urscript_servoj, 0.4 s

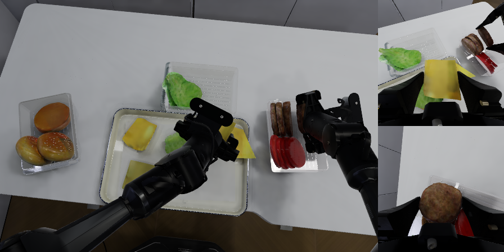R joints 7 105 -70 -3 30 77, 448 -265 70, 51 -1 -86, -80 -36 -48, 95. L joints -48 104 -82 24 36 -40, 371 -31 120, 59 -25 -77, -39 -92 0, 76. Camera 156 11 759, 33 3 -95, 11 -99 1
servoj([0.1179, 1.8288, -1.2259, -0.0525, 0.5202, 1.3375]) # right
rq_move(12) # right
servoj([-0.8333, 1.8143, -1.4320, 0.4160, 0.6342, -0.7054]) # left
rq_move(61) # left

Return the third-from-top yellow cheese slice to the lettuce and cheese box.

rq_move(20) # right
servoj([-0.7164, 1.9675, -1.6799, 0.2830, 0.7015, -0.5255]) # left
rq_move(73) # left
